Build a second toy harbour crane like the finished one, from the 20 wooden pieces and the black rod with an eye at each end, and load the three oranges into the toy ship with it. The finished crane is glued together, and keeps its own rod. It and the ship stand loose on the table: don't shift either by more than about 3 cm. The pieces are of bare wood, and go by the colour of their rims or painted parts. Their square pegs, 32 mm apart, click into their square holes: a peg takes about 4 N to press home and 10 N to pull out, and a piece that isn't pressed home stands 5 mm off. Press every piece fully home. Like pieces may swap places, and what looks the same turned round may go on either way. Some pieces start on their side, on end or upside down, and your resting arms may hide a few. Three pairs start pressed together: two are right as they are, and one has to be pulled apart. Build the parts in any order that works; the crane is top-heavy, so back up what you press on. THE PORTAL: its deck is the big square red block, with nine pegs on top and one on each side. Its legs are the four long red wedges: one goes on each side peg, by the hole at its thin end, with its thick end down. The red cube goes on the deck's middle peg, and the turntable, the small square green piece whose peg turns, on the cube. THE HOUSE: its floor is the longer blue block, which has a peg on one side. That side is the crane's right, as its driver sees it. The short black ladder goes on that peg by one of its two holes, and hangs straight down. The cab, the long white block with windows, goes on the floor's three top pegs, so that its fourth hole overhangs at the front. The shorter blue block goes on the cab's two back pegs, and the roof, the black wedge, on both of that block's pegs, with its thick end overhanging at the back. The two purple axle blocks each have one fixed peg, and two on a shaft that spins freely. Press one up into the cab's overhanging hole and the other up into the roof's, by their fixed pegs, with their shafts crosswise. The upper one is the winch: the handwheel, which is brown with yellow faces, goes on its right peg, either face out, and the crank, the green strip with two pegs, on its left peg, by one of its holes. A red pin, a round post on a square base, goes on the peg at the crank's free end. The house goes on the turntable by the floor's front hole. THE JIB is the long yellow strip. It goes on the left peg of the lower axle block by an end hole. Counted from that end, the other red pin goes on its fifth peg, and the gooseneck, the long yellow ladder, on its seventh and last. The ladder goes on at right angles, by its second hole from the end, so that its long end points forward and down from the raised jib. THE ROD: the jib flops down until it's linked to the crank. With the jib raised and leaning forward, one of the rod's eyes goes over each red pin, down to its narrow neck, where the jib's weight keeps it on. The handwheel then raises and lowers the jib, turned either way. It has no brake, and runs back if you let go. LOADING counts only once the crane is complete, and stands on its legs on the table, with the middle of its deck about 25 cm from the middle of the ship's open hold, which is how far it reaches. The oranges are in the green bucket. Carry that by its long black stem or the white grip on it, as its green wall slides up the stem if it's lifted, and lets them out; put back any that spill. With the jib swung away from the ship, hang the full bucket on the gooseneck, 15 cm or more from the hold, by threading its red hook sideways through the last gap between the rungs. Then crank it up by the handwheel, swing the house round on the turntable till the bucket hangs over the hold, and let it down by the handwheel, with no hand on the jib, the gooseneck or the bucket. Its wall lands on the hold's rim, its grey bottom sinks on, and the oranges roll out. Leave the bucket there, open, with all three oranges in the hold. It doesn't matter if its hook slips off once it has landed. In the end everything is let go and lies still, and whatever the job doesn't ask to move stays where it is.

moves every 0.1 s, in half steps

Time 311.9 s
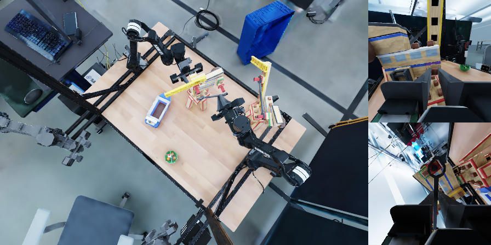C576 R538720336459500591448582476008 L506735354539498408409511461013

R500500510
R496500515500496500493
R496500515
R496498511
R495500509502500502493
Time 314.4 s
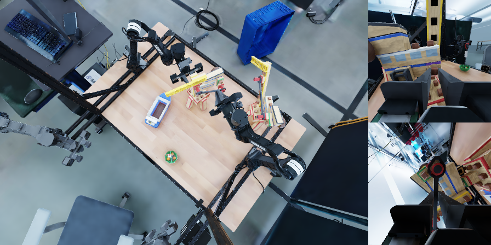C576 R536720342458500591447581476008 L506735354539498408409511461013

R496506501
R494502499500502498493
R492498499
R494496503498502498493
R497496507
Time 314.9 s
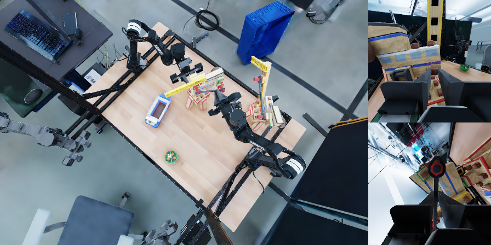C576 R535720342460501591448582476008 L506735354539498408409511461013

R501500508498504500493
R501500506
R501500504
hold
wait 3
R498500502
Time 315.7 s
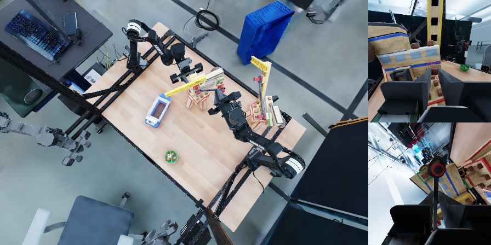C576 R535720344461502592447582476008 L506735354539498408409511461013

R499500506
R496502511498500498493
R494502513
R496502511
R497502509
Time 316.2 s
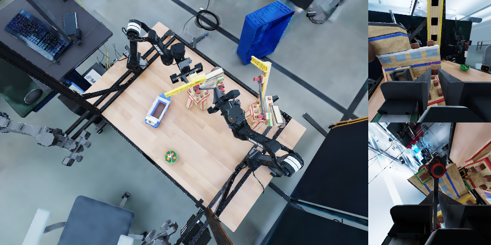C576 R534720346461503592448582475008 L506735354539498408409511461013

R499500504
hold
hold
hold
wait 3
R500500502500502500519
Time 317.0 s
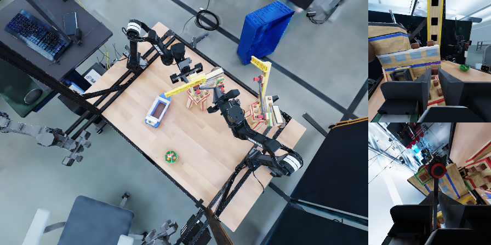C576 R534720346461503592448582475009 L506735354539498408409511461013

R500500500500502500519
R500502500500500500515
hold
hold
hold
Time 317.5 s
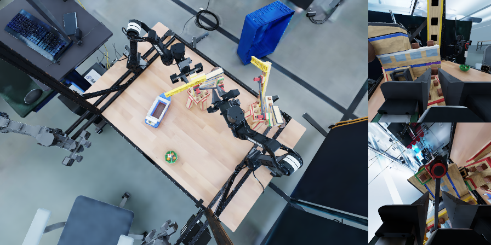C576 R534720346462503592448582476025 L506735354539498408409511461013

hold
R502500498
R503500493
R509498478
R512498464
R502496451500496502500 L500500500502500498490
R491494443500490502500 L500498500503500495490
